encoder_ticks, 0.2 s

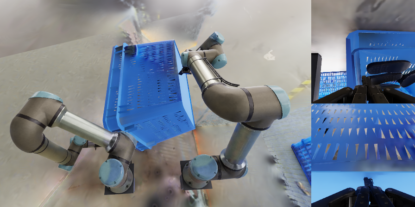R joints -88 -106 -95 -68 122 94, 589 -188 605, 0 54 -84, 100 -2 -1, 0. L joints -20 -144 -130 -60 64 173, 287 276 225, 14 -90 -41, 99 12 7, 1. Camera -154 12 1458, 52 -2 -85, -5 -100 -1
1052,839,973,1270,3441,3122,0,1824,413,572,1363,2780,4012,1

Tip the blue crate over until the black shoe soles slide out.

1095,855,980,1270,3425,3166,0,1802,511,638,1202,2748,3996,2
